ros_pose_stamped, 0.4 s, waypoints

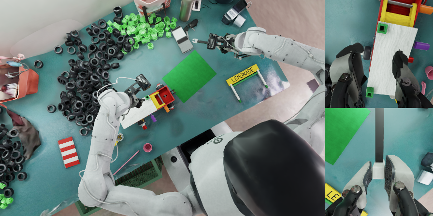R 490 -302 199, 42 19 -89, 76 -60 23, 17. L 437 185 233, 2 -38 -92, -97 -21 6, 37. Camera 296 130 1265, 4 -2 -100, -48 -88 0
right_pose: {position: {x: 0.4896, y: -0.3016, z: 0.1987}, orientation: {x: 0.864, y: 0.445, z: 0.235, w: 0.010}}
right_gripper: {position: 0.0167}
left_pose: {position: {x: 0.4367, y: 0.1848, z: 0.2333}, orientation: {x: 0.768, y: -0.610, z: 0.130, w: 0.144}}
left_gripper: {position: 0.0369}

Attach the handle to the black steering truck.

right_pose: {position: {x: 0.4909, y: -0.2770, z: 0.2370}, orientation: {x: 0.810, y: 0.523, z: 0.262, w: 0.045}}
right_gripper: {position: 0.0000}
left_pose: {position: {x: 0.4623, y: 0.1277, z: 0.2228}, orientation: {x: 0.722, y: -0.638, z: 0.191, w: 0.187}}
left_gripper: {position: 0.0354}
